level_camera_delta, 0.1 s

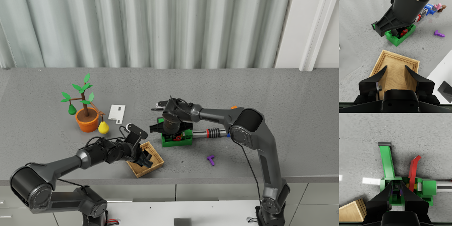R 8 1032 944, -4 93 35, 99 0 10, 15. L -87 1011 830, 44 73 52, 77 1 -64, 38. Camera 1065, 0 70 71, 100 0 0

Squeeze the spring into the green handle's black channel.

R501500500500500500513 L500500500500500500501
